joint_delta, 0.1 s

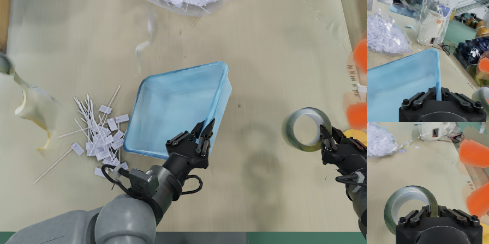R joints 43 -6 -100 134 99 -15 43, 449 -328 177, 73 0 -68, 0 -100 0, 19. L joints 29 -52 30 -129 -83 18 -54, 451 -53 236, 75 -51 -42, -36 -85 39, 11. Camera 296 3 853, 24 0 -97, 0 -100 -1

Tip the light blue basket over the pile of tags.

R500500500500500500500481 L475438550537540540454489
